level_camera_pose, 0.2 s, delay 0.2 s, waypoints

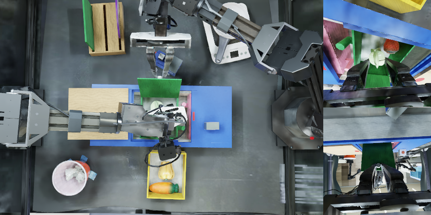R 1 669 125, -2 57 -82, 100 -1 -3, 13. L -4 798 30, -2 99 14, -97 1 -25, 39. Camera 848, 1 100 6, 100 -1 0
R500667281498557418600499497013 L499699258498599514403501475039

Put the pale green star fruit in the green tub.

R500667281498557418600499497000 L499702257496599514403500474036
